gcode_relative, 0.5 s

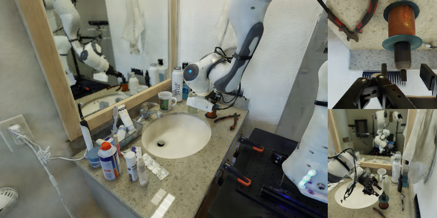R 459 -201 129, 3 -77 -63, 100 4 -1, 54. Camera 115 596 524, 59 -65 -48, -75 -66 -2

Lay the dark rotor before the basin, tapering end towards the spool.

G91 G1 X1.8 Y-20.2 Z-20.8 A0.0 B0.0 C0.0 S53.5
